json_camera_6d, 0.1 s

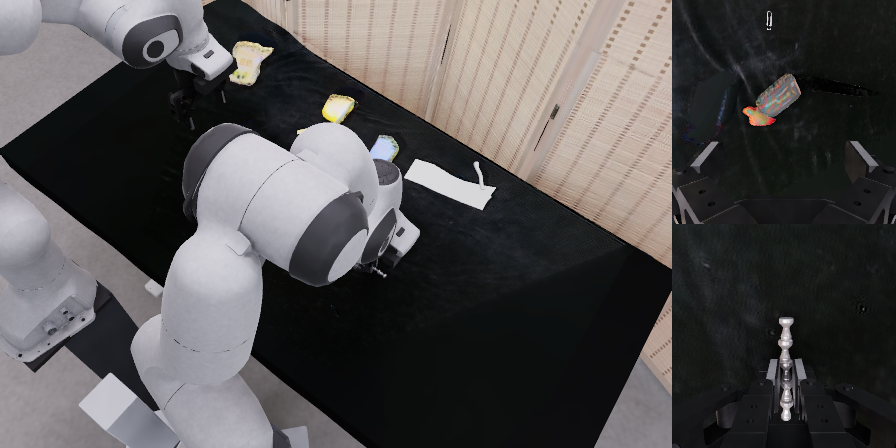R 76 86 1260, 0 54 84, -60 67 -43, 10. L -275 -236 1211, 0 54 84, -60 68 -43, 85. Camera 1130, 0 -54 -84
{"right": {"position": [0.076, 0.086, 1.260], "rotation": [0.798, 0.506, -0.327, -0.602, 0.673, -0.430], "gripper": 0.010}, "left": {"position": [-0.275, -0.236, 1.211], "rotation": [0.799, 0.506, -0.325, -0.601, 0.676, -0.427], "gripper": 0.085}}

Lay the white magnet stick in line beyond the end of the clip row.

{"right": {"position": [0.076, 0.086, 1.260], "rotation": [0.797, 0.507, -0.328, -0.604, 0.670, -0.431], "gripper": 0.046}, "left": {"position": [-0.276, -0.236, 1.211], "rotation": [0.800, 0.505, -0.325, -0.600, 0.676, -0.428], "gripper": 0.085}}
